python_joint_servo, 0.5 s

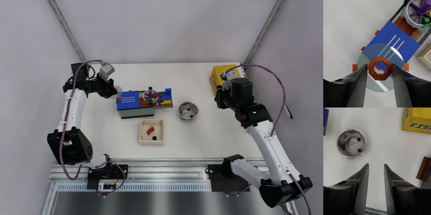R joints 15 57 64 -43 3 0, 279 -236 280, 81 17 -56, 23 -97 3, 23. L joints 9 84 76 -44 40 39, 366 277 236, 58 -56 -59, -69 -72 1, 38. Camera -177 15 966, 51 2 -86, 0 -100 -2
right.servo_j([0.270, 0.989, 1.125, -0.745, 0.051, 0.008])
right.gripper.move(0.023)
left.servo_j([0.164, 1.466, 1.331, -0.775, 0.697, 0.677])
left.gripper.move(0.038)

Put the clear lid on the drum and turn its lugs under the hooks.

right.servo_j([-0.083, 0.838, 1.112, -0.880, 0.013, 0.009])
right.gripper.move(0.024)
left.servo_j([-0.253, 1.532, 1.330, -0.442, 0.615, 0.423])
left.gripper.move(0.000)
